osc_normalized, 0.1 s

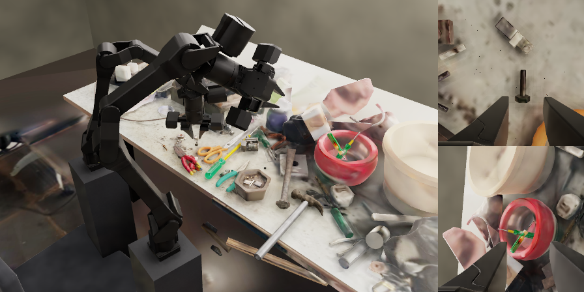R 267 -314 402, 78 -28 -56, -62 -17 -77, 24. L 320 105 43, 13 15 -98, 76 -65 0, 20. Camera -316 -891 872, 48 65 -59, 81 -59 0

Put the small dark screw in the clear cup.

[0.000, 0.000, 0.000, 0.000, 0.000, 0.000, 0.42, 0.005, 0.005, -0.030, 0.000, 0.000, 0.000, 0.52]
